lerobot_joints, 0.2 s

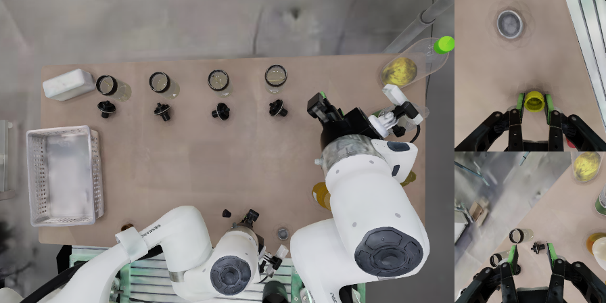R joints 13 -23 -6 -144 -18 158 69, 549 -334 251, 62 1 -79, -55 -71 -44, 48. L joints -43 20 -24 -114 13 132 48, 243 -143 21, 0 0 -100, -87 49 0, 31. Camera 449 -206 852, 1 14 -99, 0 -99 -14
{"right_j1.pos": 13.4, "right_j2.pos": -23.3, "right_j3.pos": -5.6, "right_j4.pos": -144.3, "right_j5.pos": -17.9, "right_j6.pos": 158.2, "right_j7.pos": 68.9, "right_grip.pos": 58, "left_j1.pos": -43.4, "left_j2.pos": 19.6, "left_j3.pos": -24.2, "left_j4.pos": -114.2, "left_j5.pos": 12.6, "left_j6.pos": 132.3, "left_j7.pos": 47.8, "left_grip.pos": 38}

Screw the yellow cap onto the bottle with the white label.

{"right_j1.pos": 24.9, "right_j2.pos": -27.6, "right_j3.pos": -16.4, "right_j4.pos": -146.6, "right_j5.pos": -5.3, "right_j6.pos": 158.7, "right_j7.pos": 54.6, "right_grip.pos": 58, "left_j1.pos": -42.4, "left_j2.pos": 17.0, "left_j3.pos": -25.0, "left_j4.pos": -113.5, "left_j5.pos": 9.9, "left_j6.pos": 129.6, "left_j7.pos": 50.0, "left_grip.pos": 0}
